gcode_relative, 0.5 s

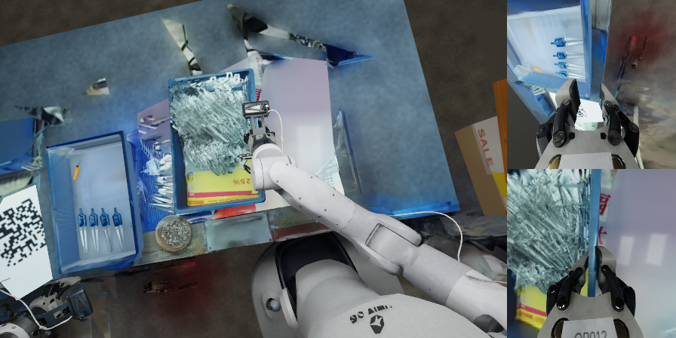R 581 72 60, 69 0 -73, -19 -96 -18, 6. L 313 672 143, 33 -21 -92, -93 11 -36, 36. Camera 347 83 896, 14 4 -99, -32 -94 -9

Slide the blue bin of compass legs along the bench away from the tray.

T1 G91 G1 X-1.4 Y-18.2 Z1.4 A-1.0 B0.5 C-0.4 S0.0
T2 G91 G1 X0.3 Y-0.1 Z0.3 A0.0 B0.0 C0.0 S35.7
